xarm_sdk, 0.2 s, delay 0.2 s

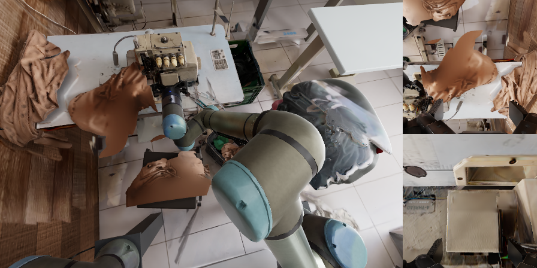R 689 95 97, 93 3 -38, -3 100 0, 87. L 373 412 436, 49 0 -87, 0 100 0, 88. Camera 229 64 702, 29 -12 -95, -15 -99 8
right.set_servo_cartesian([688.6, 94.7, 97.0, -179.9, 67.9, -178.2])
right.set_gripper_position(848)
left.set_servo_cartesian([372.6, 412.4, 435.7, -180.0, 29.5, 179.7])
left.set_gripper_position(850)

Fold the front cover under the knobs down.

right.set_servo_cartesian([693.5, 95.7, 95.5, -180.0, 68.0, -178.3])
right.set_gripper_position(847)
